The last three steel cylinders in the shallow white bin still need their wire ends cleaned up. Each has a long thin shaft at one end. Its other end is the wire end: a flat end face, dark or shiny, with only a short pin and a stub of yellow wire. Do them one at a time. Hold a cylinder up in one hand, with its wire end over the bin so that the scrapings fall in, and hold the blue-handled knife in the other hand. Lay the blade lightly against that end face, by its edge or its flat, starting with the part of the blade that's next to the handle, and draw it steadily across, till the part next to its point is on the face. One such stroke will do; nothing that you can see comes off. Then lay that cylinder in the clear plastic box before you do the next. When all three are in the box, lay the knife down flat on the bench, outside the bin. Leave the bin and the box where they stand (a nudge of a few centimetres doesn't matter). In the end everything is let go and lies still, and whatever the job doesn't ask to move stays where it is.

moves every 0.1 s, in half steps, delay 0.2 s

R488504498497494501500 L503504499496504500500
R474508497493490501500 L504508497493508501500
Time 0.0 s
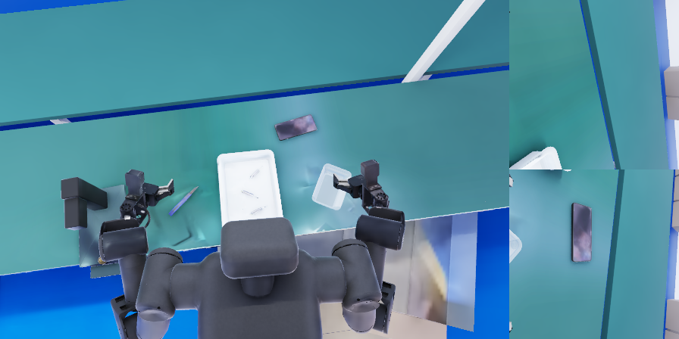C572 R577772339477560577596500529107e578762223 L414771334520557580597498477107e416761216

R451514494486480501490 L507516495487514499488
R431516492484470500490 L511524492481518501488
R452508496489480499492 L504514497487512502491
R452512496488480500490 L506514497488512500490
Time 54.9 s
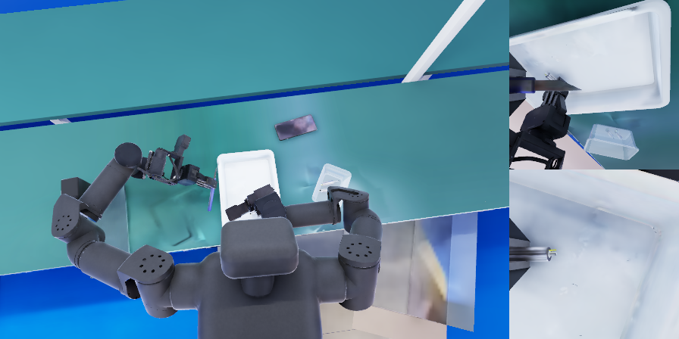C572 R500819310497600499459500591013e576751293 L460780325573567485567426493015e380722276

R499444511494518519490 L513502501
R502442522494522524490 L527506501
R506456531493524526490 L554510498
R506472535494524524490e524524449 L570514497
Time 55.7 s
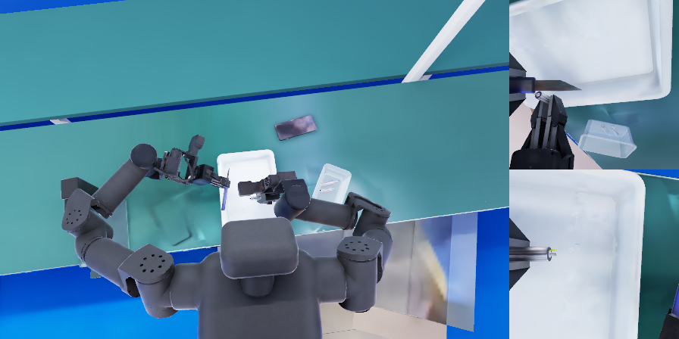C572 R501801319468595496486499599013e585754283 L473783326573567486567426494015e384726280

R506492519499510511490 L539506496
R505492516499512511490 L531508494
R504490523499514513490 L531512497
R504490523501514514490 L536514492
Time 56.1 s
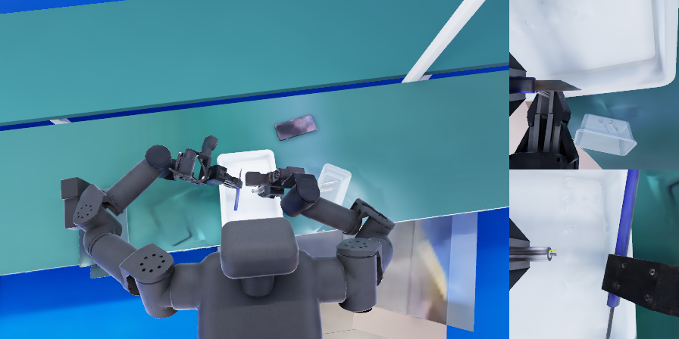C572 R502799324458591499497499600013e587756277 L483784326573567486567426493015e388730283

R502492517499510513490 L526510494
R500494512499508511490 L521508495
R502494513501508507490 L516508495
R500494512501506507490 L512508495
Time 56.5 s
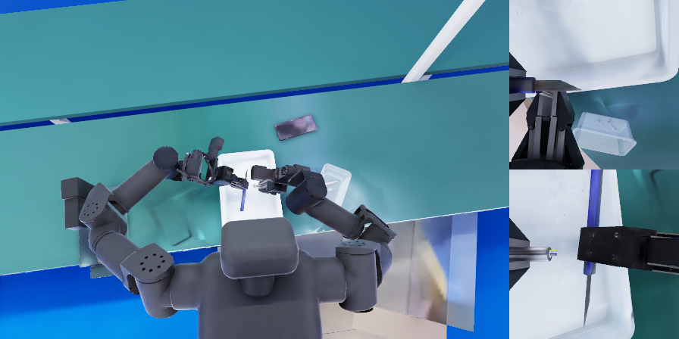C572 R502797328450587503505499600013e587758272 L489786326573567486567426494015e391732284

R501492510501506507490 L509508496
R501494510499506506490 L509506496
R500494509499506506490 L508508498
R500494512501506507490 L508508498
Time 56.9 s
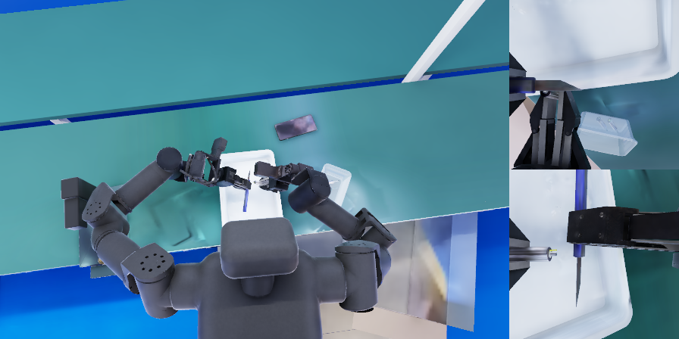C572 R503796330447584506510500599013e586759269 L491788326573567486567426493015e392733285

R501496507502504505490 L508506498
L506504497
L502502496
L501502498
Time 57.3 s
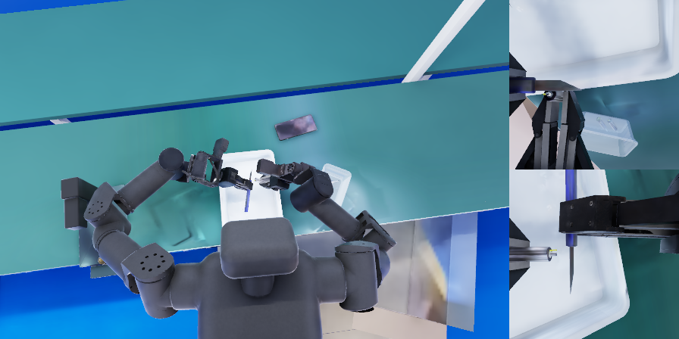C572 R503796332444583508514500599013e586760268 L492788326573567486567426493015e393734285

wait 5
L503504499
L505506498
L508506498
L510506499
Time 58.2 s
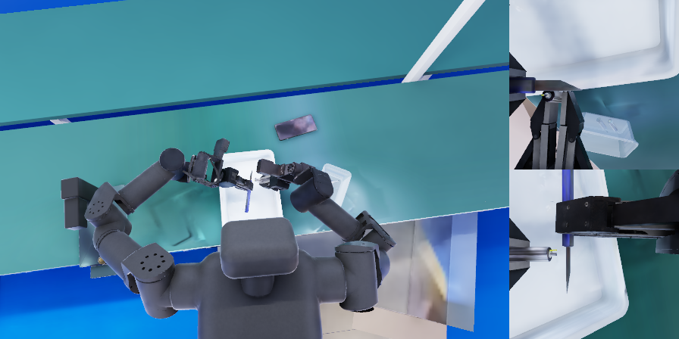C572 R503795332444582508513500599013e586760268 L493789325573567485567426493015e393734285

L507506499
L507506499
L506504501
L507502499
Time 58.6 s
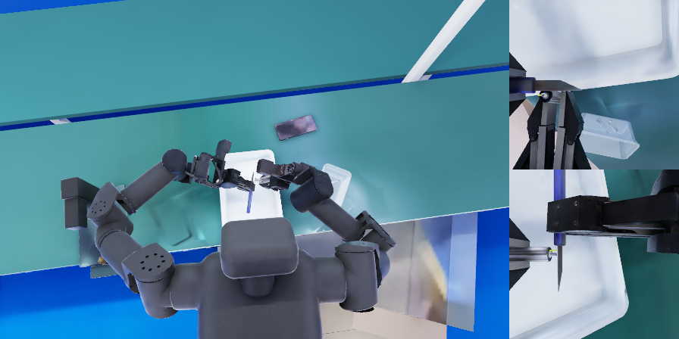C572 R503795332444582508513500599013e586760268 L494790325573567485567426493015e394735285

hold
hold
hold
hold
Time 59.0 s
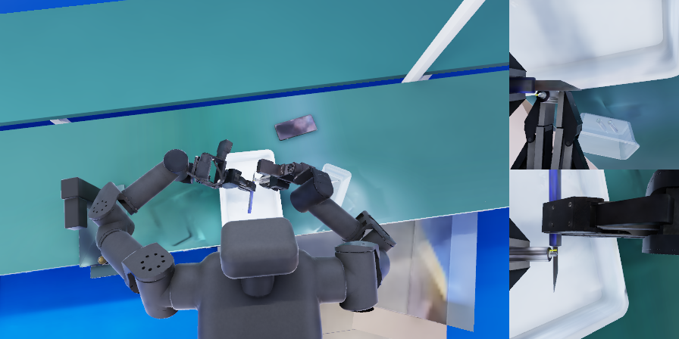C572 R503795332444582508513500599013e586760268 L495791325573567485567426493015e395736286

L502502501
L503502499
L502502496
L500502491
L499502486
L498500483
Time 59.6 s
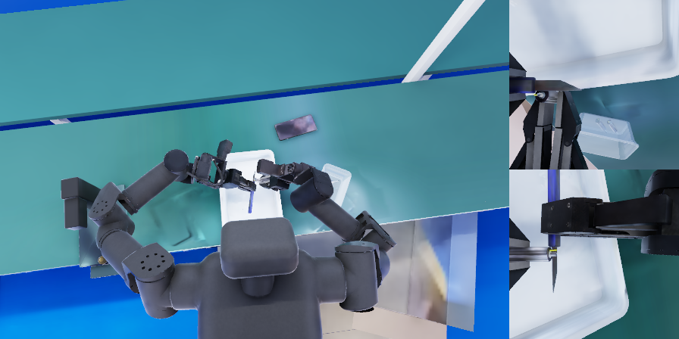C572 R503795332444582508514500599013e586760267 L495791325573567486567426494015e395736285

L500500484
L499500486
L498500483500504500490
L498500483
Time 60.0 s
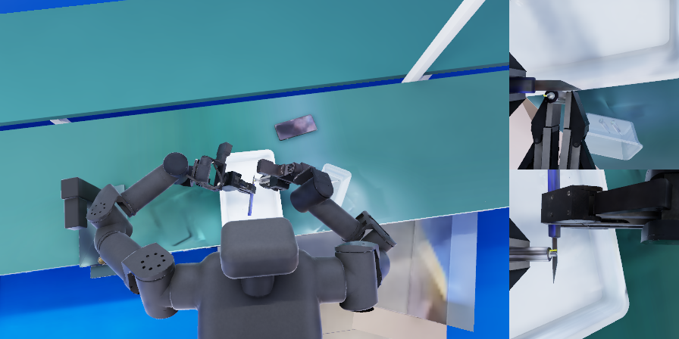C572 R503796332444582508514500599013e586760267 L495791322573567486567426494015e394736284

L498498483
L498500483498502499490
L500500488
L500500488
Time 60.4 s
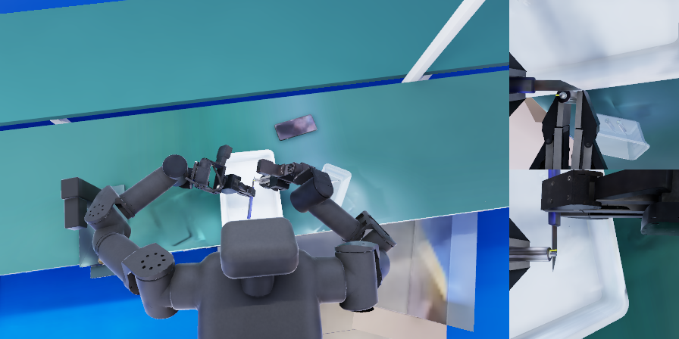C572 R503795332444582508513500599013e586760267 L494791320573567484567426493015e392736283

L501498487497502501490
L500498488
L500500488
L499500486500504500490
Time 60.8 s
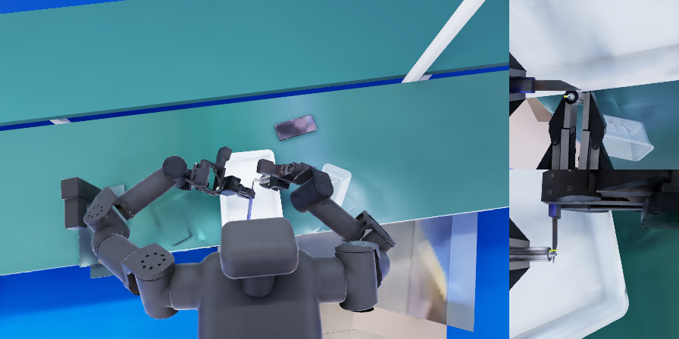C572 R503795332444582508513500599013e586760268 L494791318573567483567426493015e392736282

L498500487
L500500491
L500500496
hold
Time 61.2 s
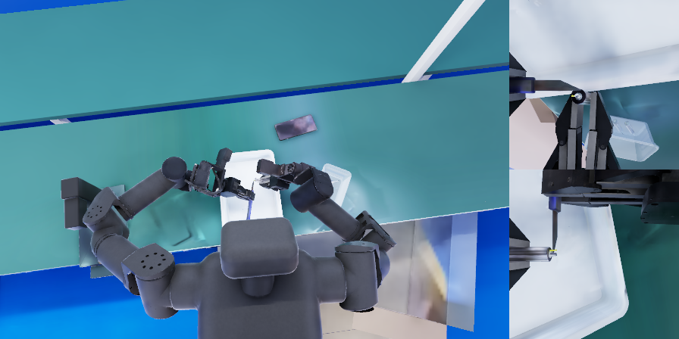C572 R503795332444582508513500599013e586760268 L494791316572567482567426492015e391735281

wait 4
L491494495
L481488494
R517500498499498497490 L453488502502504505490
R534502496498496492490 L433490509503506511490
R559502496499492486490 L428500520505508516490
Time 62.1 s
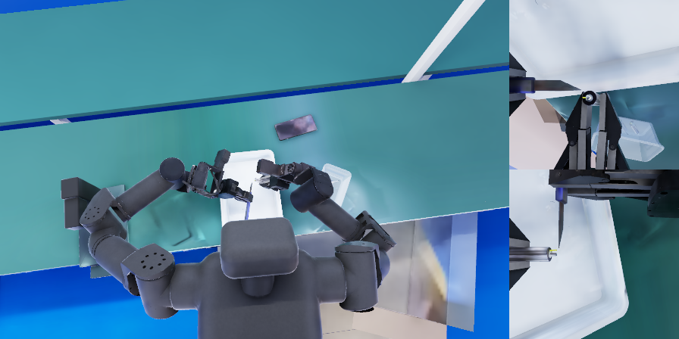C572 R503795332444582508513500599013e587760268 L491790314572567481567426491015e390734281

R572502494500490484490 L432506520506510519490
R573502492500490484490 L439508519506510519490
R573502492498490483490 L439508519506510517490
R575502493499490481490 L438508518506510517490
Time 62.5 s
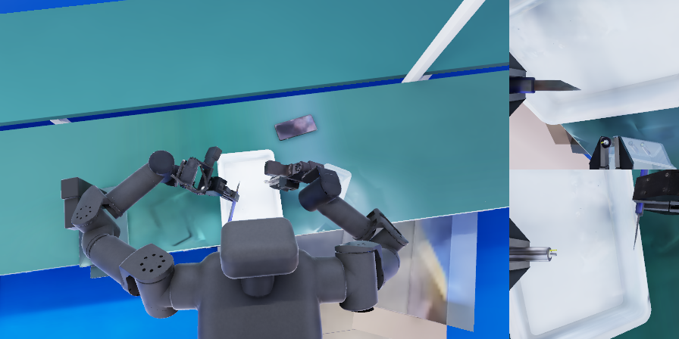C572 R515796330451587504507500600013e594755268 L478791315562575477574434484015e387729281

R576502494501490482490 L435508519506510517490
R576502491501490482490 L436508517506510517490
R578504491501490482490 L437508520508510518490
R576504490501490482490 L438508518509510516490
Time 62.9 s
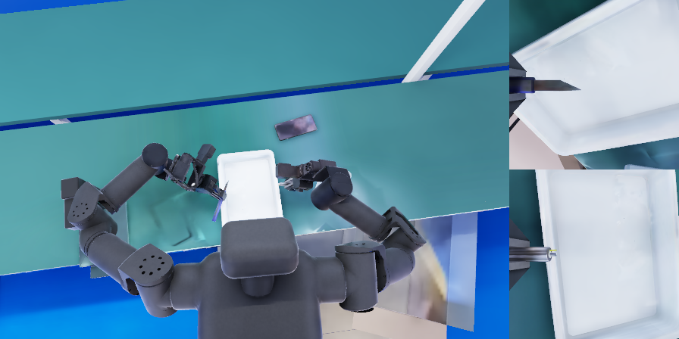C572 R529796329462592500499499600013e604748268 L465793317551583475579444475015e386726283

R576504490501492482490 L438508518509510516490
R576504490501490482490 L438506518509510516490
R576504490501490482490 L439504519507510516490
R579504489501490482490 L439504519508510514490
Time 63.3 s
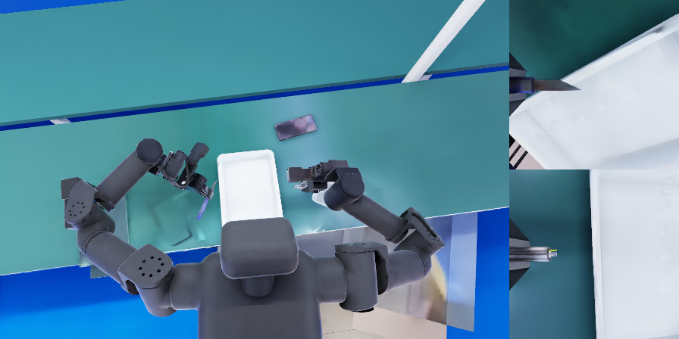C572 R544797327473596499492499600013e612740266 L453795319538589476583456465015e386723284

R579504489501490482490 L438506518510510515490e488474500
R576504491501492482490 L441506516510508515490e487468499
R567520491502492483490 L436508517513512518490
R559536492502494483490 L431514517513516518490
